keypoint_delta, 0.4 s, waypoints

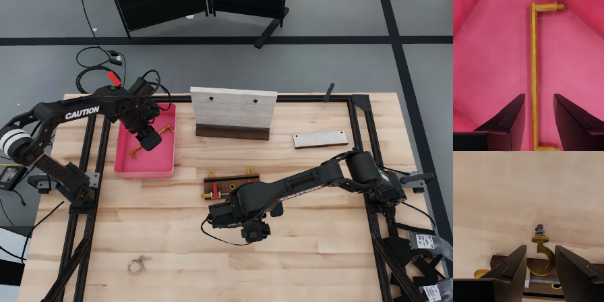R 55 980 255, 0 98 21, -99 3 -16, 22. L -269 983 511, 14 99 10, 64 -1 -77, 21. Camera 1041, -1 91 41, 100 1 0

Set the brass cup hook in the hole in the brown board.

R484512502466464578509463586 L500500500497500504503500497
